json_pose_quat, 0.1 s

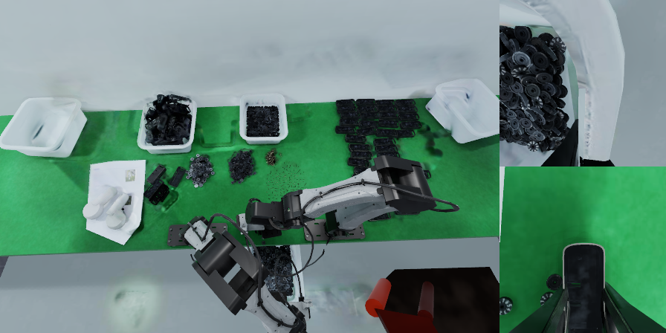R 25 22 19, 13 37 -92, 97 14 19, 30. L -215 -17 -69, 20 1 -98, -98 -3 -20, 2. Camera -184 41 838, 46 0 -89, -3 -100 -2
{"right": {"position": [0.025, 0.022, 0.019], "rotation": [0.070, -0.631, -0.750, -0.185], "gripper": 0.030}, "left": {"position": [-0.215, -0.017, -0.069], "rotation": [0.075, -0.714, 0.693, -0.067], "gripper": 0.002}}

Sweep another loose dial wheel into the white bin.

{"right": {"position": [-0.001, 0.011, 0.018], "rotation": [0.059, -0.651, -0.735, -0.182], "gripper": 0.025}, "left": {"gripper": 0.000}}
